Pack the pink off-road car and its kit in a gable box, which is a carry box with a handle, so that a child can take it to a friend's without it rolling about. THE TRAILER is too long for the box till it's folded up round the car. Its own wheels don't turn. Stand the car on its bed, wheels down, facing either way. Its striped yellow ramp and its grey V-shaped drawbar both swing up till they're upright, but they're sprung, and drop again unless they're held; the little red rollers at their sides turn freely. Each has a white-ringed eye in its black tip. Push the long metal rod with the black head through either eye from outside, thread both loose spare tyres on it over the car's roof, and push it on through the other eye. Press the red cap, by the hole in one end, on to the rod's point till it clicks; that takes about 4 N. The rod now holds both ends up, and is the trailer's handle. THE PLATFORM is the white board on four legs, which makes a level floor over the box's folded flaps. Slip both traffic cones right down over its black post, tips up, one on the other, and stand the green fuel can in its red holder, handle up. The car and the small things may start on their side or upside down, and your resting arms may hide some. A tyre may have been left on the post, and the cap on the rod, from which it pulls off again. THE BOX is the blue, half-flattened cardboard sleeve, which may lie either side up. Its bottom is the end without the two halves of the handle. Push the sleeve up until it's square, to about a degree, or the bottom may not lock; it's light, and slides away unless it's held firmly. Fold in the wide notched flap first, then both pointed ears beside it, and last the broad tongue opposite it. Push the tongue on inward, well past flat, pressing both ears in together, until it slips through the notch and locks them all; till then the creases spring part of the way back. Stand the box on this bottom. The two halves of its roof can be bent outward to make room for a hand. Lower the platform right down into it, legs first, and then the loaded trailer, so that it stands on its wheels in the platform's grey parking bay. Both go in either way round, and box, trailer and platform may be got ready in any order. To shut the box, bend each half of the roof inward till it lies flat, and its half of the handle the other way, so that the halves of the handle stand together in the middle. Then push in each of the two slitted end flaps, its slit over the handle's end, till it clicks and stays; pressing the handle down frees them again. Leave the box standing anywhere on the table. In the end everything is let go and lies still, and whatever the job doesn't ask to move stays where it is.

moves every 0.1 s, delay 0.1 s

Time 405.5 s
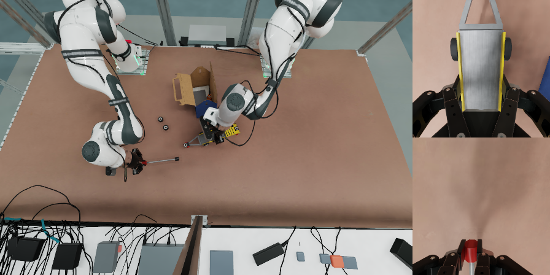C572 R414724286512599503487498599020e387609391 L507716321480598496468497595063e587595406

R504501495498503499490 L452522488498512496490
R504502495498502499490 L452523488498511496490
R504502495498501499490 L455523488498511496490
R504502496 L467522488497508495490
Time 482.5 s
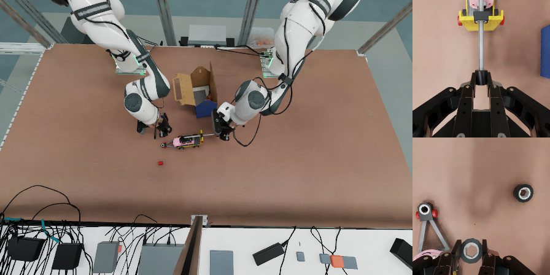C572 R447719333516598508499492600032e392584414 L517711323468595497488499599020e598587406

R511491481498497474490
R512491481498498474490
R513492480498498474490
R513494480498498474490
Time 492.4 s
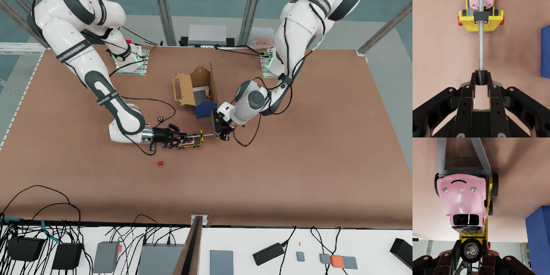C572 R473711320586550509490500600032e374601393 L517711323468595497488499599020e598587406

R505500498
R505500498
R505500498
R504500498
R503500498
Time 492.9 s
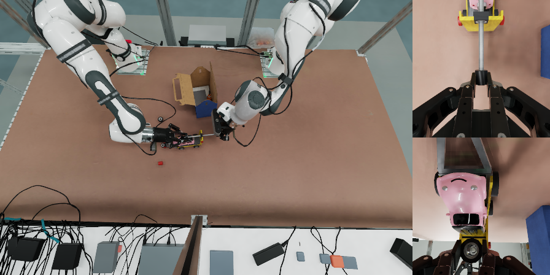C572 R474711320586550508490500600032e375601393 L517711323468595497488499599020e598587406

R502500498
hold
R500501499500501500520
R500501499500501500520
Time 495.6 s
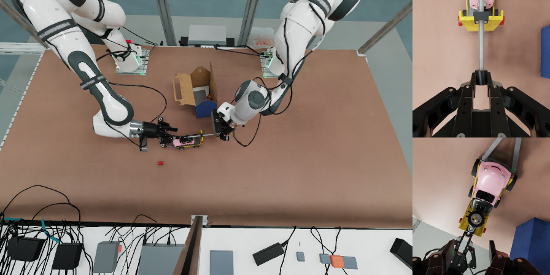C572 R464698320584554507470535589052e371590402 L517711323468595497488499599020e598587406

R474503525476480505500
R474503525476480505500
R475503525476480505500
R475503526476480505500
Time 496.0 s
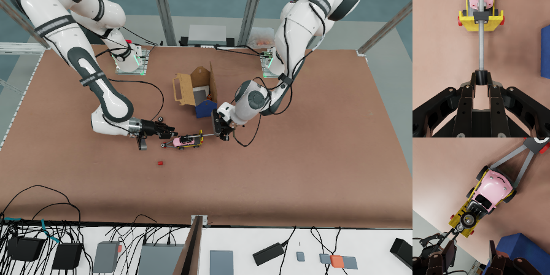C572 R461699324581558508455553572052e370587404 L517711323468595497488499599020e598587406

R475502526476480505500
R475502526476480505500
R475502526477479505500
R475502526477479505500
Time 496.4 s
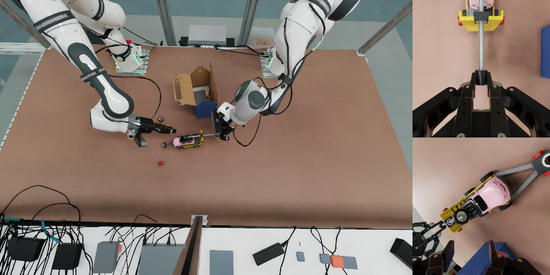C572 R457701327579561508443566549052e370585406 L517711323468595497488499599020e598587406

R476502526477478505500
R476503526477478505500
R475503526478478505500
R475503526478478504500
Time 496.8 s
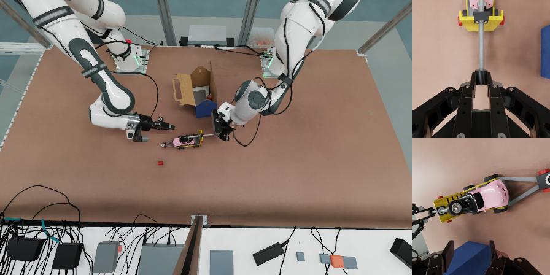C572 R454703331575565508435573522052e370583408 L517711323468595497488499599020e598587406

R475502526478477504500
R474502526479477504500
R474502526479477505500
R475502526479477505500
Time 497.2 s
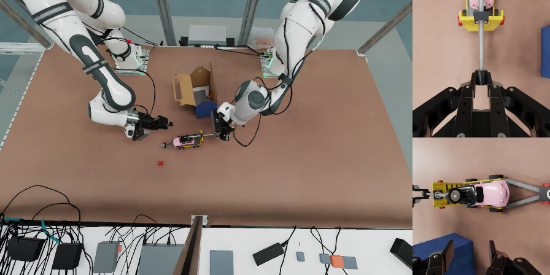C572 R451704334573568509432573493052e369581411 L517711323468595497488499599020e598587406

R475503526479477505500
R475503526479476505500
R474503526480476505500
R474502526480476505500
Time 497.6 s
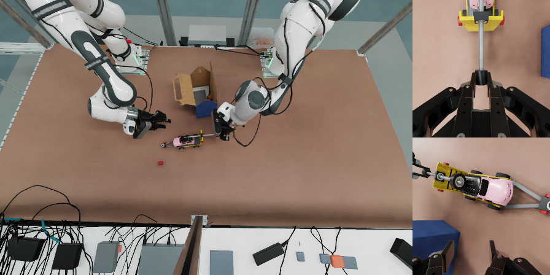C572 R448706337570571509434568468052e369579413 L517711323468595497488499599020e598587406

R474502525480476504500
R474502526481475504500
R473503526481475505500
R473503525481475505500
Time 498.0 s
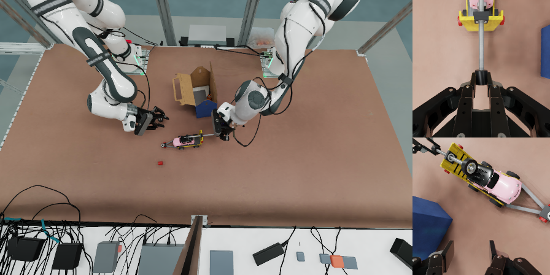C572 R444708341566575510445557439052e369577415 L517711323468595497488499599020e598587406

R474503525481475505500
R474502526482474505505
R474502526482474505505
R474502526482474504505
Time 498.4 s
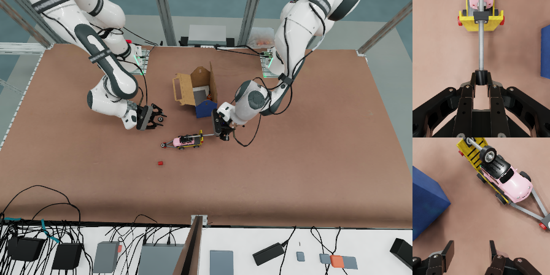C572 R441710345562578510460543419054e369576418 L517711323468595497488499599020e598587406

R473502525482474504500
R473503525483474505500
R474503524483474505500
R475503524483473505500
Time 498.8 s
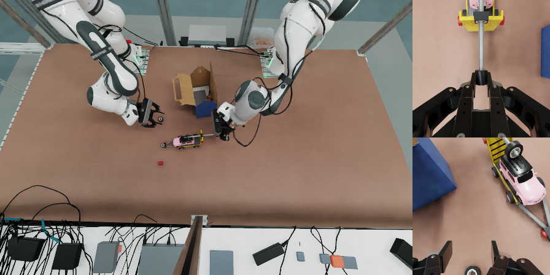C572 R438711348559580510480527406057e369575420 L517711323468595497488499599020e598587406

R476503523484473505500
R476503522484473505500
R476503521484473505500
R477506520488479504500
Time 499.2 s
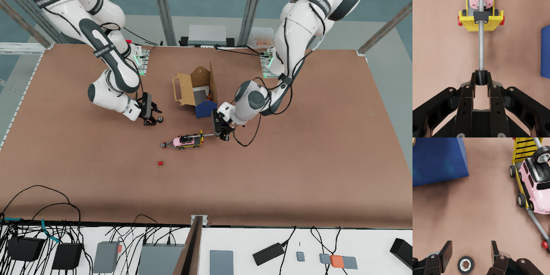C572 R435713351554583511503511401057e369574421 L517711323468595497488499599020e598587406

R478509520492485504500
R479510519495489504500
R480510517497491503500
R482510515497493503500
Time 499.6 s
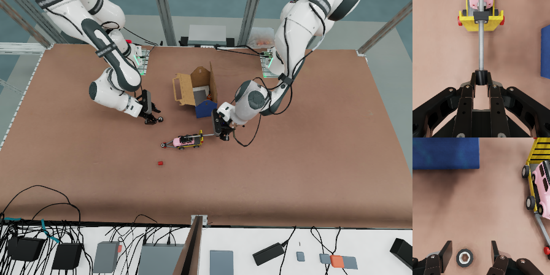C572 R433715353552585511515503401057e369573422 L517711323468595497488499599020e598587406

R483510514498493503500
R484511514498494502500
R485512514498494502500
R486511512499494502500
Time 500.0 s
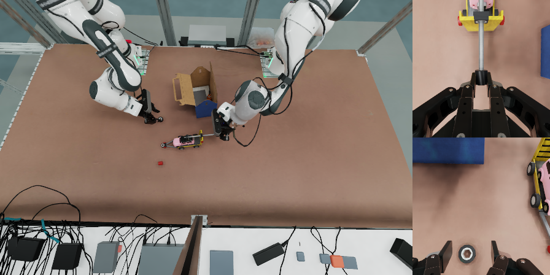C572 R431717354551586510518501402057e369573422 L517711323468595497488499599020e598587406

R488508511499495502500
R489506510499496501500
R489505510499496501500
R489505510500496501500
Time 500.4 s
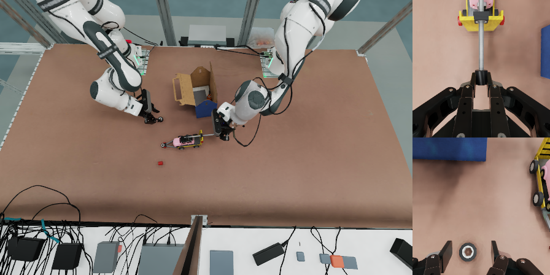C572 R431718354550586510519501402057e369574421 L517711323468595497488499599020e598587406

R490505510500496501500
R491504509500497501500
R493502507
R496500504
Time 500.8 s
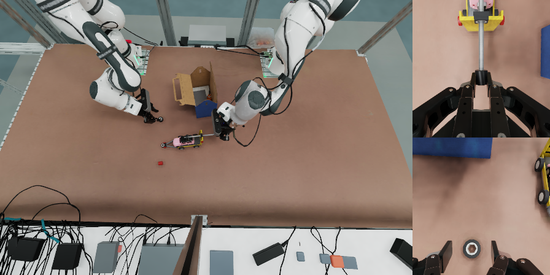C572 R429720356550586511521501402057e368574421 L517711323468595497488499599020e598587406

R498499501
R500498500
R500498500
R500498500
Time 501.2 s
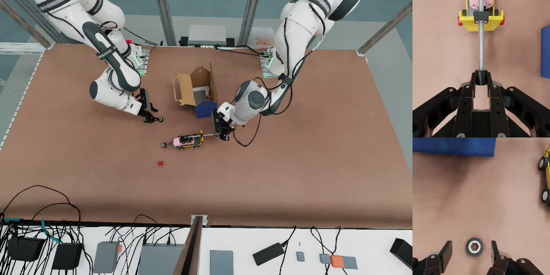C572 R428720357549586512522501402057e368574421 L517711323468595497488499599020e598587406

R500498500
R500498500
R500498500
R500498500
R500498500
R500498500
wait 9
R502511500
R503523500
R504531500
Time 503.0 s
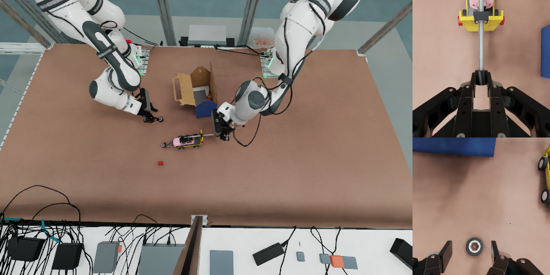C572 R428720357549586512522501402057e368574421 L517711323468595497488499599020e598587406

R505538498
R506538497
R506535495
R506526493499499498494
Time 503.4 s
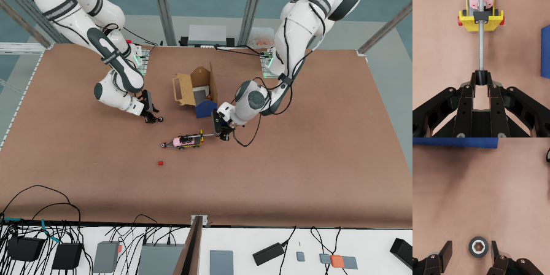C572 R428727359548587512521502402057e368576417 L517711323468595497488499599020e598587406

R506518490499499498494
R506512489499499498494
R506509489
R505509490
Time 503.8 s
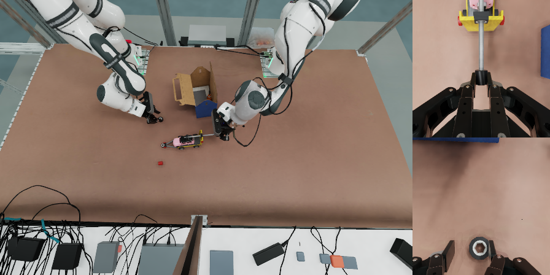C572 R428730360548587512521502402051e367578414 L517711323468595497488499599020e598587406

R504510491
R503510492
R502509494
R501506496
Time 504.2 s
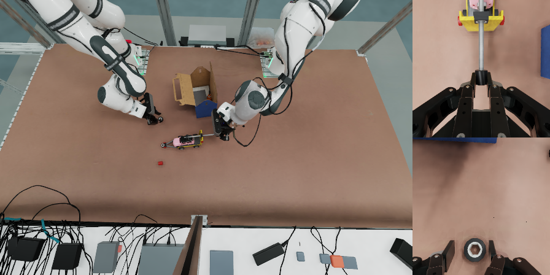C572 R429730358548587512521501402051e367579413 L517711323468595497488499599020e598587406

R501503498
R500499500499500500493
R500497501499500500493
R500496502499500500493
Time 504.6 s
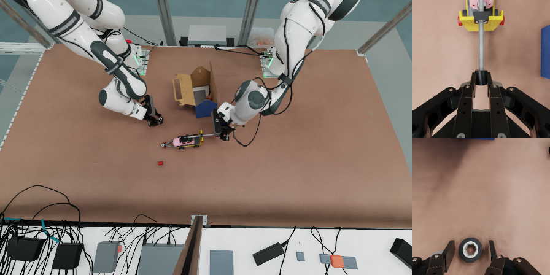C572 R429733357549586512522501402048e367581410 L517711323468595497488499599020e598587406

R500496502
R500496502
R500496502
R500496502
R499496502
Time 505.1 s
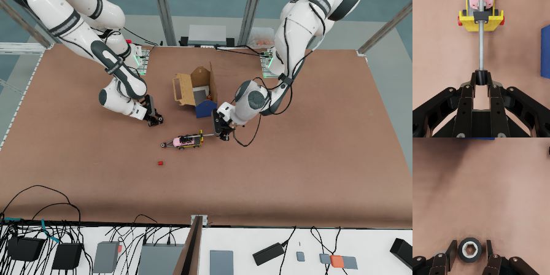C572 R430733357549586512522501402044e367581410 L517711323468595497488499599020e598587406

R499496502
R498497503
R498498503500500500460
R497499503501500500460
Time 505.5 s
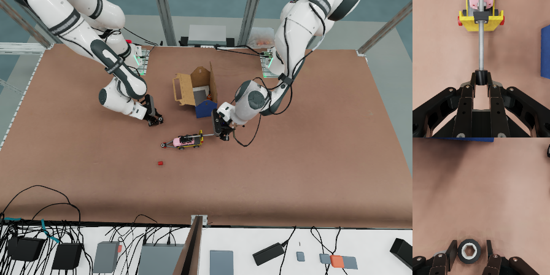C572 R430732357549586511522500402044e367581410 L517711323468595497488499599020e598587406

R498500502501500500460
R498500501501500500469
R499500500501500500469
R499500500501500500469
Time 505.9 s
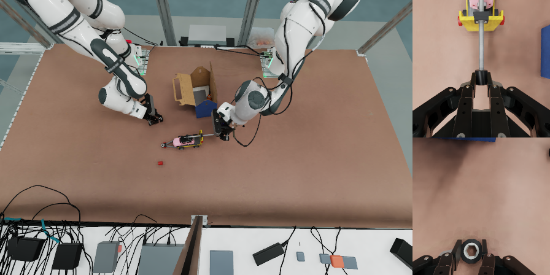C572 R430732357549586511522500402032e367580411 L517711323468595497488499599020e598587406

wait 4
R501488499501501500490
R502476497502502500490
R504475494506510500490
R505478492509516500490
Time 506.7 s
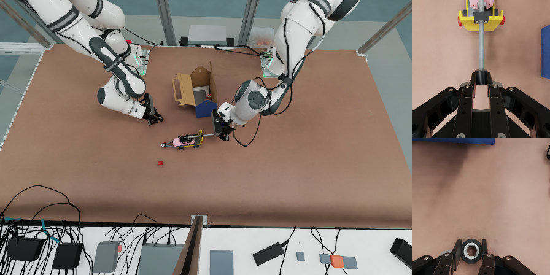C572 R430729357550586512520502402032e367579413 L517711323468595497488499599020e598587406

R506485490512520500490
R508491488513522499490
R510495486514524498490
R512496483515525498490
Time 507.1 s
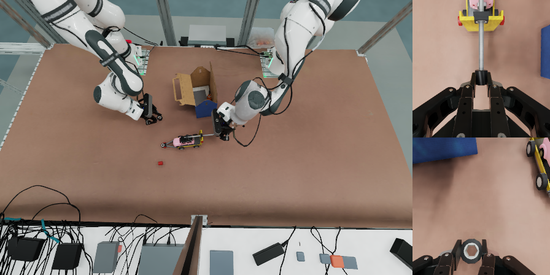C572 R431724356552585512502513401032e367577416 L517711323468595497488499599020e598587406

R513496482515525497490
R515497481515524497490
R516498481516524497490
R517500481516524497490
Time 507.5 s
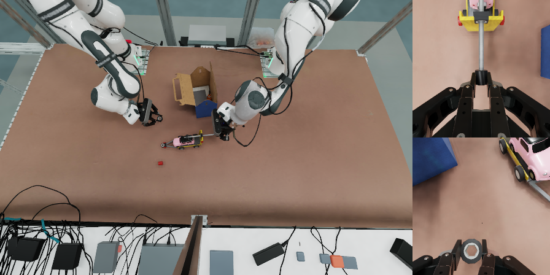C572 R432722353555582512479527406032e367577416 L517711323468595497488499599020e598587406

R518502481517524497490
R518503481517524497490
R518504480517523497490
R518505480518523497490
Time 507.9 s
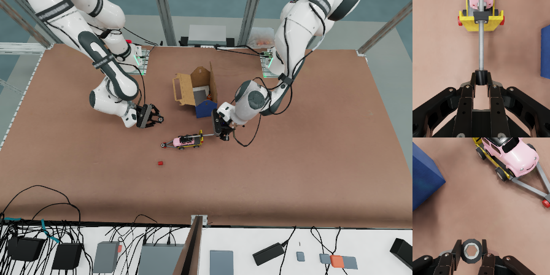C572 R434719350559580511459542419032e367577415 L517711323468595497488499599020e598587406

R518505480518523497490
R518505479518523497490
R518505479518523497490
R518505479519523497490
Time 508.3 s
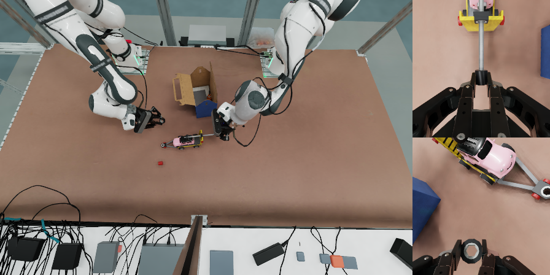C572 R437718346563577511444555438032e367579413 L517711323468595497488499599020e598587406

R517505479519523497490
R517505479519522497490
R517505479519522497490
R517505480519522497490
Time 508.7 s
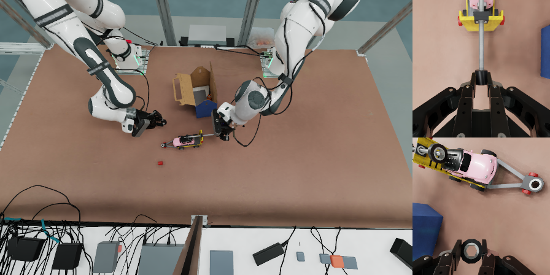C572 R440716343567574511434565463032e368580411 L517711323468595497488499599020e598587406

R517505480520522498490
R517506480520521498490
R517506479520521498490
R517506479520521497490
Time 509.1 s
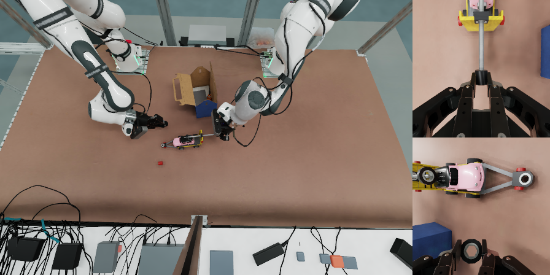C572 R442714340570571511430570491032e368582410 L517711323468595497488499599020e598587406

R516507479521521497490
R516507479521521497490
R516507479521520497490
R516507479521520497490
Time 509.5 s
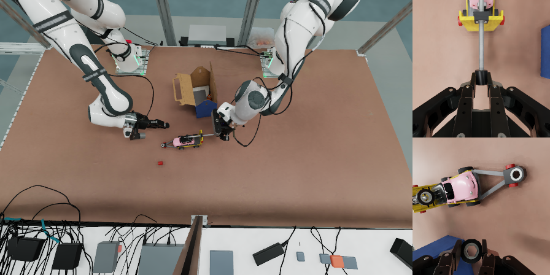C572 R445712336573567510432571519032e368584407 L517711323468595497488499599020e598587406

R516507479522520498490
R516507479522520498490
R516507479522519498490
R516508479522519497490
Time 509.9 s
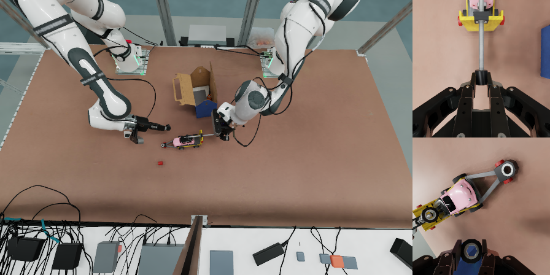C572 R448711333576564510439565546032e368585405 L517711323468595497488499599020e598587406

R516508479522519497490
R515509479523519498490
R515509479523518498490
R516509479523518498490
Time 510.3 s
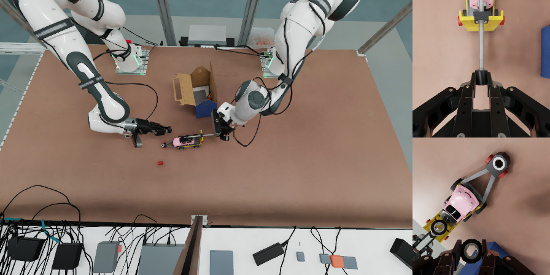C572 R450709329579561510451553569032e368587403 L517711323468595497488499599020e598587406

R516509480523518498490
R515510480523518498490
R515510481524518498490
R514510482524517497490
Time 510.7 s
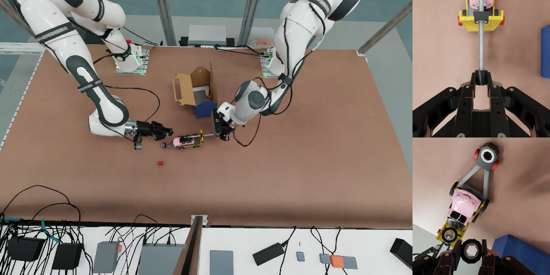C572 R453707326582557510464536586032e369589401 L517711323468595497488499599020e598587406

R514511483524517497490
R514512483524517498490
R514512483523515498490
R515512483522514498490
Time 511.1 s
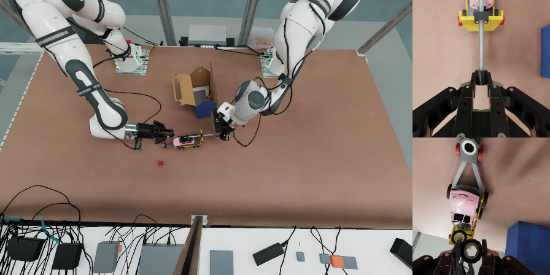C572 R455706323584553509480515597032e369592400 L517711323468595497488499599020e598587406

R518513483515510499490
R519514484509507499490
R519515485505504499490
R516516487503503500490
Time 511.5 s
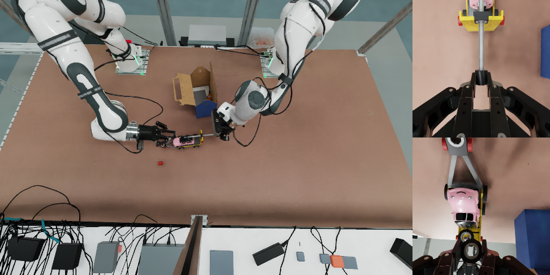C572 R458705321586551510487502599032e370593398 L517711323468595497488499599020e598587406

R514517489503503500490
R514518490503503500490
R514519491502503500490
R515519491502503501490
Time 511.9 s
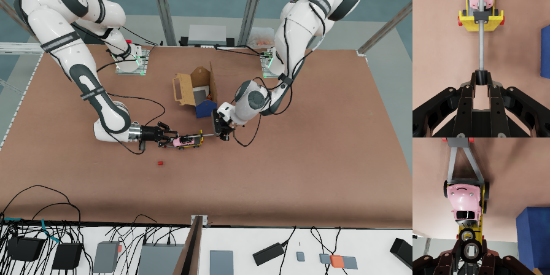C572 R461706321586550510487501599032e371595397 L517711323468595497488499599020e598587406

R514519491502503501490
R512519490502503501490
R509518489501504501490
R507518489501504501490
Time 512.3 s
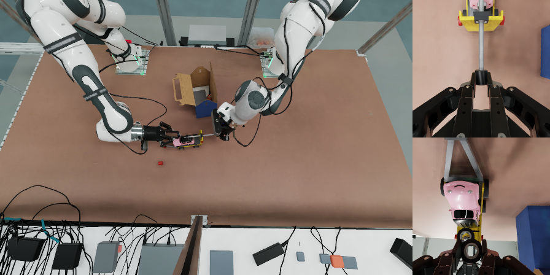C572 R463706321586550511487501599032e372595397 L517711323468595497488499599020e598587406

R506518489501504501490
R506518489501504501490
R506517491501503501490
R504513493
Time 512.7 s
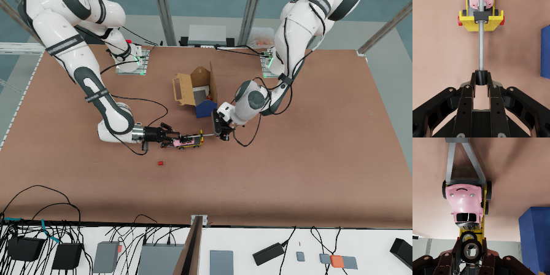C572 R464708320586550509489500599032e372597396 L517711323468595497488499599020e598587406

R503506496
R500500497
R499496499
R498496500
